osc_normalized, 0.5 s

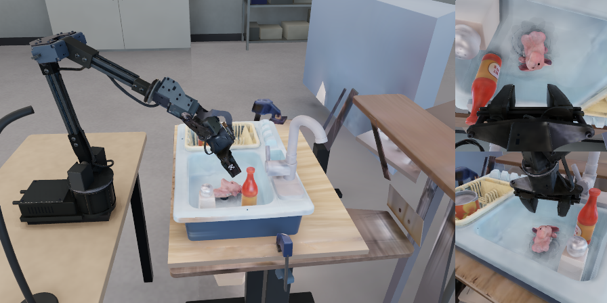R 310 -38 109, 50 10 -86, -24 97 -2, 40. Camera 256 -690 530, 6 86 -51, 100 -7 0

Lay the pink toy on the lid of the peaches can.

[-0.003, 0.000, -0.217, -0.001, 0.000, 0.003, -0.57]
